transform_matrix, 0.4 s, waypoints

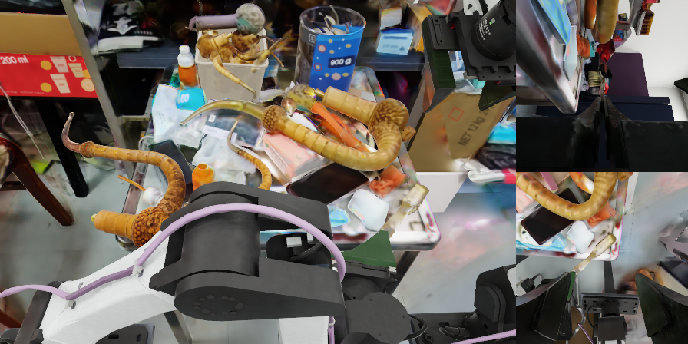R 251 -253 243, 46 3 -89, 4 -100 -1, 80. L 145 -165 50, 98 -21 -1, 1 1 100, 4. Camera -159 51 550, 67 -4 -74, -4 -100 2
right matrix: 0.886 0.042 0.462 0.251 0.034 -0.999 0.027 -0.253 0.463 -0.009 -0.886 0.243; gripper: 0.080
left matrix: 0.213 0.013 0.977 0.145 0.977 0.013 -0.213 -0.165 -0.015 1.000 -0.010 0.050; gripper: 0.004

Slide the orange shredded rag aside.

right matrix: 0.913 0.030 0.408 0.240 0.030 -1.000 0.007 -0.257 0.408 0.006 -0.913 0.241
left matrix: 0.211 0.014 0.977 0.149 0.977 -0.002 -0.211 -0.167 -0.001 1.000 -0.014 0.041; gripper: 0.000
